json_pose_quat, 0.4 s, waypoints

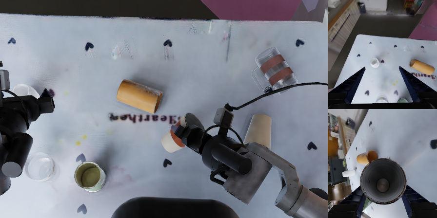R 369 -59 89, 52 45 -73, -28 -72 -64, 73. L 420 335 242, 73 10 -67, 13 -99 0, 103. Camera 118 -13 1130, 29 1 -96, 3 -100 0
{"right": {"position": [0.369, -0.059, 0.089], "rotation": [0.300, -0.902, 0.226, -0.213], "gripper": 0.073}, "left": {"position": [0.420, 0.335, 0.242], "rotation": [0.029, -0.912, -0.060, -0.404], "gripper": 0.103}}

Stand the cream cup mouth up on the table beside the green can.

{"right": {"position": [0.322, -0.026, 0.096], "rotation": [0.301, -0.908, 0.022, -0.291], "gripper": 0.032}}
